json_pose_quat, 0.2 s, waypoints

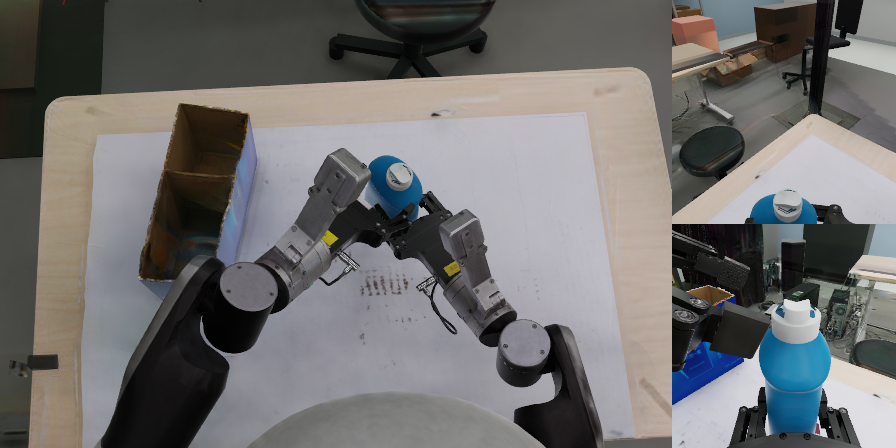R 467 -91 157, 85 48 -21, 49 -87 0, 45. L 446 -58 264, 62 -63 -46, -71 -70 0, 69. Camera 110 16 1169, 32 -2 -95, -6 -100 0
{"right": {"position": [0.467, -0.091, 0.157], "rotation": [0.158, -0.753, -0.199, -0.607], "gripper": 0.045}, "left": {"position": [0.446, -0.058, 0.264], "rotation": [0.201, 0.790, -0.328, 0.477], "gripper": 0.069}}

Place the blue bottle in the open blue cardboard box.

{"right": {"rotation": [0.158, -0.753, -0.200, -0.607], "gripper": 0.000}, "left": {"position": [0.464, -0.075, 0.252], "rotation": [0.200, 0.790, -0.328, 0.477]}}
